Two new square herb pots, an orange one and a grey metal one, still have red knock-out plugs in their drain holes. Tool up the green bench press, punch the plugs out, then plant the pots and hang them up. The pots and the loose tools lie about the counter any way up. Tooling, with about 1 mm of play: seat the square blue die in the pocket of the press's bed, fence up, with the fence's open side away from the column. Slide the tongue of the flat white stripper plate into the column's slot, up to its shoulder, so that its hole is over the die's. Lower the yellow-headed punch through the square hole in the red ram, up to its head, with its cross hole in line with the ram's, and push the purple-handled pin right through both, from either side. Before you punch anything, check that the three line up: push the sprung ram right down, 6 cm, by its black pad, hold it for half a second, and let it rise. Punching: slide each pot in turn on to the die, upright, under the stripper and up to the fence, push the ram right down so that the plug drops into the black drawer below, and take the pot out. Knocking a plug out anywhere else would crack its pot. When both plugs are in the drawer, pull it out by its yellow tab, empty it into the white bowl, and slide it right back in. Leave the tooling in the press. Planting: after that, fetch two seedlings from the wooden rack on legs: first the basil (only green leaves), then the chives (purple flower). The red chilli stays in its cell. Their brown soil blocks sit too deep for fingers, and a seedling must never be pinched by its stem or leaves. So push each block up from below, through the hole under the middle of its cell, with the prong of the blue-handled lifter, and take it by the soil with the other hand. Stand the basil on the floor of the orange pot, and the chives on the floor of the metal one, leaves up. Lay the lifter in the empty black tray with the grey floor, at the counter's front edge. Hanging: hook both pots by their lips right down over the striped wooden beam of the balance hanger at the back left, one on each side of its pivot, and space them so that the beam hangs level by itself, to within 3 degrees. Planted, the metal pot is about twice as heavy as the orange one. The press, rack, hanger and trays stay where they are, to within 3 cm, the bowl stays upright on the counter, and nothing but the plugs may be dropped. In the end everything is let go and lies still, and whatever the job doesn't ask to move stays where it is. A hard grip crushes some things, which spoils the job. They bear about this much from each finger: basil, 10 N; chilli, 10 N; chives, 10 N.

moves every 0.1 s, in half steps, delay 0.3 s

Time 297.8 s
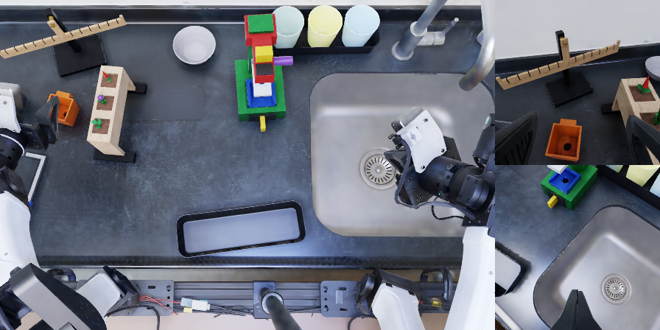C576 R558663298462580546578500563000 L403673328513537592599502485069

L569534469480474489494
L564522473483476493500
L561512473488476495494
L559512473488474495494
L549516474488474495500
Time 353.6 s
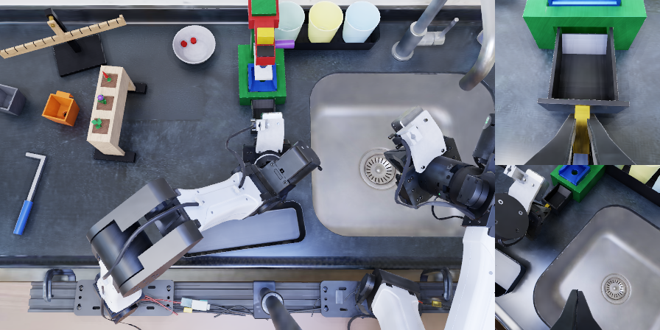C576 R558663298463580546578500563000 L508715323496566575600501505010

L500500503
L500500503
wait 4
L505498509500502497491
L509496516500502494491
L507498520
L506498522
L506498522
L505498524
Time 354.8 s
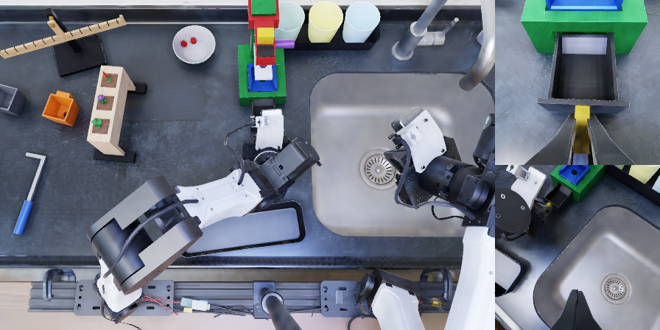C576 R558663298463580546578500563000 L508715326496566575600500505010

L505498527
L505498530
L503498531
L502498530
L501498528501504502491
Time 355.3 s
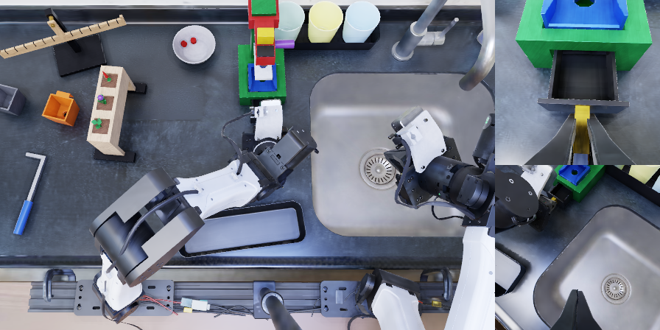C576 R558663298463580546578500563000 L508715330497566575600499505010

L500500527
L503500519
L502500517
L503500516500500500491
L503500516
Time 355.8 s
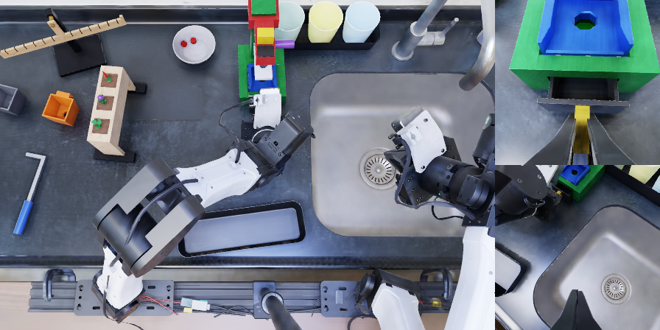C576 R558663298463580546578500563000 L507715336497566575600500504010

L500500516
L498502513
L498502510
L501502510
L502502506
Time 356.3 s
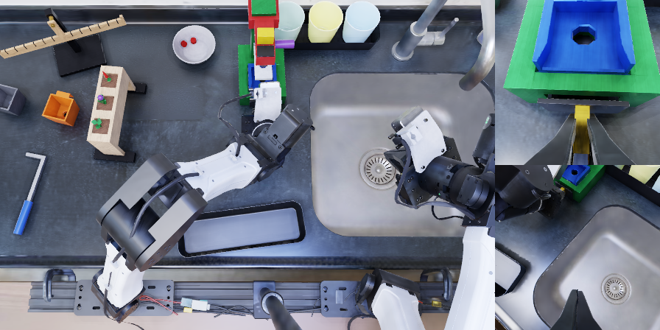C576 R558663298463580546578500563000 L507715340496565576600500505010

L501500504
L500500506
L500500506
L500500506
L500500506
L501500504
L501500504
L501500504
L501500504
L501500504
L501500504
L501500504
L500500503
hold
L500500503500500500527
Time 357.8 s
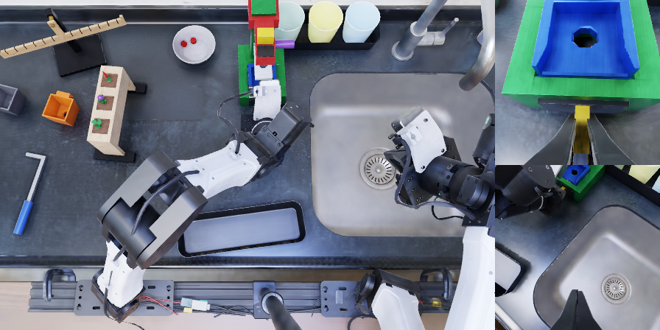C576 R558663298463580546578500563000 L507715341496566575600501504010

L500500503500500500527
L498502501500500500520
hold
hold
hold
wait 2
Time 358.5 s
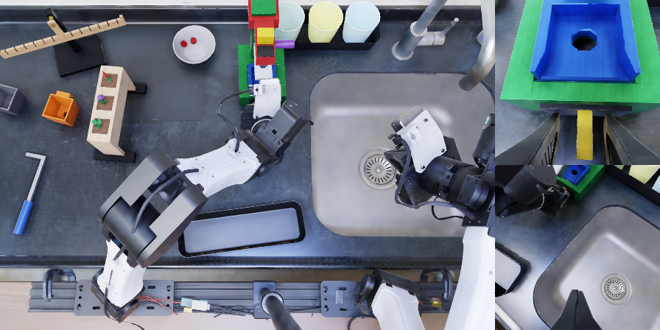C576 R558663298463580546578500563000 L507715341497566575600501504036

hold
hold
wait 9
L491486484498496501500
L485472471500494503500
L485460458498496504500
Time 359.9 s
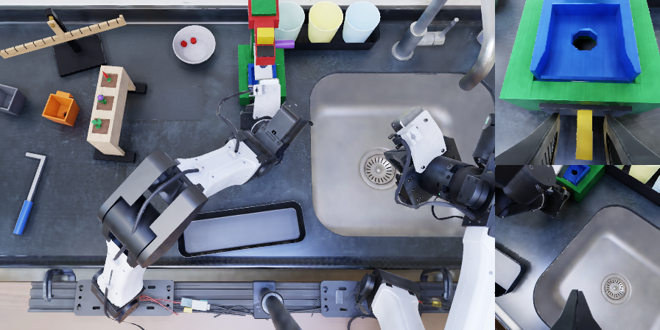C576 R558663298463580546578500563000 L507715341497566575600500504036

L488448447
L499434438494514502500
L499434432489528502500
L487424448493538498500
L485416465500548494500
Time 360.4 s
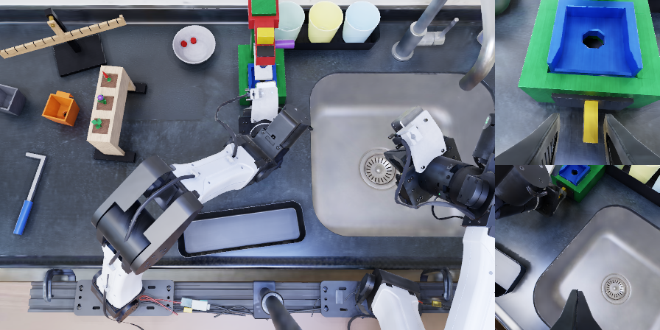C576 R558663298463580546578500563000 L506712338496564577600498507036

L477416470506554495500
L472414474510558494500
L477420467515562495500
L488424462517566496500
L507452475513570497500
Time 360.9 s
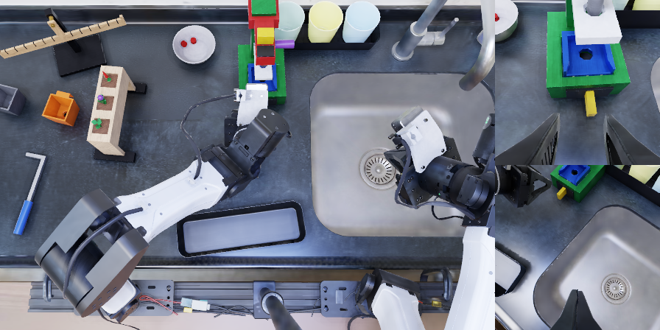C576 R558663298463580546578500563000 L502698332513562577599492489036

L524476487507572496500
L538484510507574496500
L543482519508574493500
L541484523511576491506
L539476524514576488506
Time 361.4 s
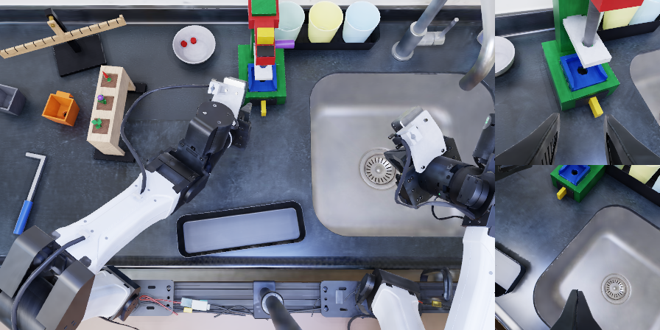C576 R558663298463580546578500563000 L495688332538555575592490461036

L530466519521574484506
L525462513525574483500
L512462505528572484500
L505462503530570482500
L497462500532568482505
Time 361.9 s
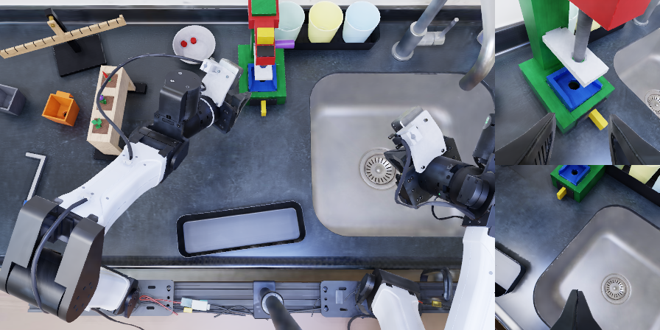C576 R558663298463580546578500563000 L495690340562550561575487435043

L493464501532566482505
L498484504518564484505
L505502509505562488500
L517514522499562490500
L522524526494562490500
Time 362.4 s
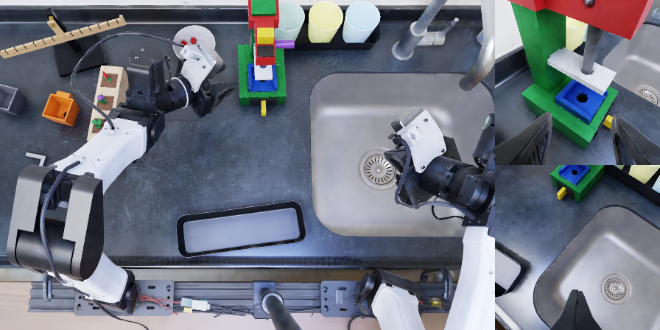C576 R558663298463580546578500563000 L489688348582535546550494414049

L522528528494558487505
L517526525494554481505
L510518496490542482500
L506514492490534482500
L505508490491530481500
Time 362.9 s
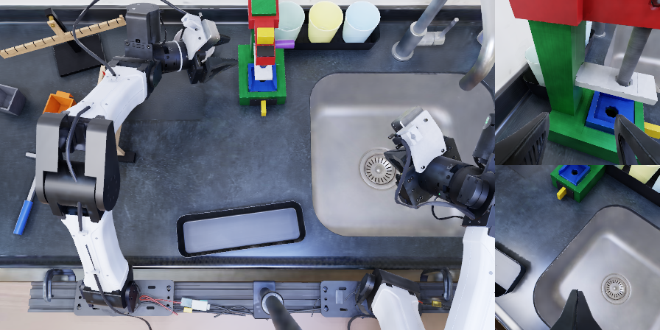C576 R558663298463580546578500563000 L491691363591531526528500404053

L507506505494528481500
L505506493491524484500
L507508483488520486500
L510506478488518486500
L512504484488516486500
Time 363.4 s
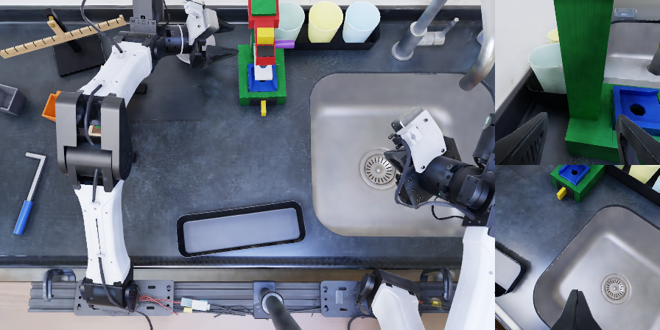C576 R558663298463580546578500563000 L492695371595526516515504401054

L514506483488516486500
L513502481487516488500
L514500480488514489500
L517498480488514489500
L519502479488514489500
